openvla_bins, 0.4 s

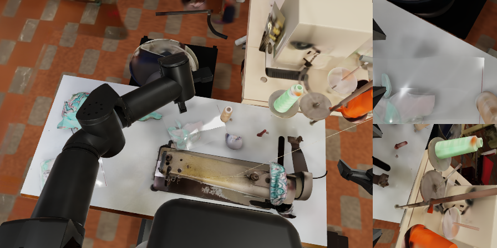R 503 94 683, -19 -57 80, 98 -20 9, 107. L -26 -80 922, 5 42 91, 32 85 -41, 64. Camera 944, 0 -30 -95

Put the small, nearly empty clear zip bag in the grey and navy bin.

128 128 128 128 128 128 255 129 139 163 128 128 128 149
